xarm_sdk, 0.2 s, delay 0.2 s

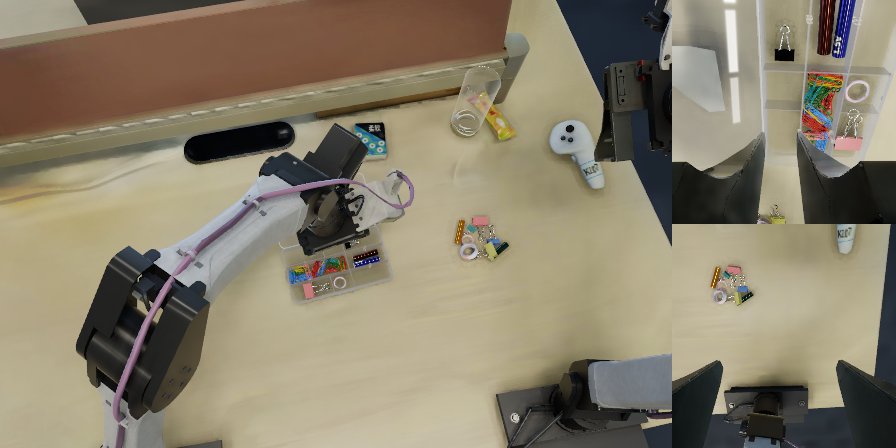R 272 -359 317, 44 -1 -90, -3 -100 0, 87. L 309 20 57, 8 -26 -96, -99 -14 -5, 23. Camera 3 43 868, 38 -6 -92, -16 -99 0
right.set_servo_cartesian([271.6, -359.2, 316.6, -179.7, -26.3, -1.8])
right.set_gripper_position(850)
left.set_servo_cartesian([309.2, 20.2, 57.2, -177.3, -15.6, -82.8])
left.set_gripper_position(229)

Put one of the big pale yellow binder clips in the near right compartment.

right.set_servo_cartesian([271.8, -359.2, 316.7, -179.7, -26.4, -1.8])
left.set_servo_cartesian([306.1, 95.7, 71.9, -178.8, -15.3, -81.0])
